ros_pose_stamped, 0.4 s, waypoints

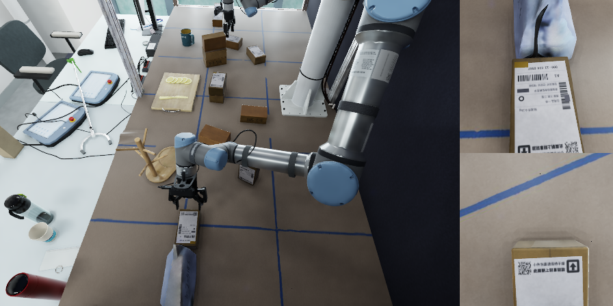R 454 -582 84, -7 3 -100, -39 -92 0, 88. L 576 757 79, 0 48 -88, 100 -1 0, 87. Camera 408 1111 1003, 1 -57 -82, -100 -3 1
right_pose: {position: {x: 0.4541, y: -0.5825, z: 0.0841}, orientation: {x: -0.980, y: 0.197, z: 0.038, w: 0.009}}
right_gripper: {position: 0.0878}
left_pose: {position: {x: 0.5763, y: 0.7571, z: 0.0789}, orientation: {x: -0.689, y: -0.681, z: -0.176, w: 0.176}}
left_gripper: {position: 0.0873}

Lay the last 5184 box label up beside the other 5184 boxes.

right_pose: {position: {x: 0.4455, y: -0.5804, z: 0.0885}, orientation: {x: -0.980, y: 0.201, z: -0.001, w: 0.003}}
left_pose: {position: {x: 0.5764, y: 0.7571, z: 0.0788}, orientation: {x: -0.689, y: -0.681, z: -0.176, w: 0.175}}
left_gripper: {position: 0.0878}
